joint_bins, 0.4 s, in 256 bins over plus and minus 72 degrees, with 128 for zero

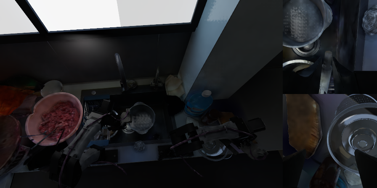R joints -82 74 61 -53 14 66, 31 -518 144, -18 -44 -88, -51 81 -30, 87. L joints -21 65 39 -47 40 58, 157 75 84, -2 -68 -73, -100 -4 7, 18. Camera -99 -26 977, 47 -2 -88, -8 -100 -2

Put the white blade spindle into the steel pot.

126 144 146 128 127 126 255 106 162 133 167 121 96 0
